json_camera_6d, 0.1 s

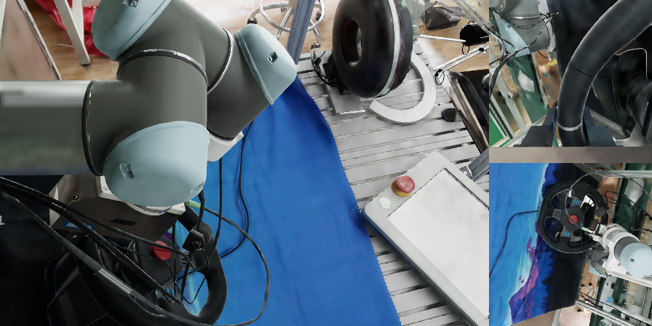R -224 114 578, -68 60 42, 68 28 68, 28. Camera 830, 7 -45 -89
{"arm": {"position": [-0.224, 0.114, 0.578], "rotation": [-0.294, -0.744, 0.600, 0.675, 0.283, 0.681], "gripper": 0.028}}

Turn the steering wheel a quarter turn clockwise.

{"arm": {"position": [-0.229, 0.096, 0.596], "rotation": [-0.150, -0.675, 0.723, 0.725, 0.422, 0.545], "gripper": 0.018}}
